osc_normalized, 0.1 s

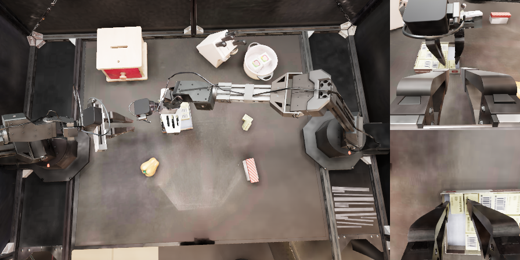R 78 106 34, -16 29 -94, 98 12 -13, 24. L 55 206 123, 10 -90 -43, -99 -11 1, 13. Camera -146 15 917, 22 -1 -98, -4 -100 0

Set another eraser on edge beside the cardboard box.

[-0.006, 0.000, 0.029, 0.005, -0.001, 0.000, 0.24, 0.000, 0.000, 0.000, 0.000, 0.000, 0.000, 0.52]
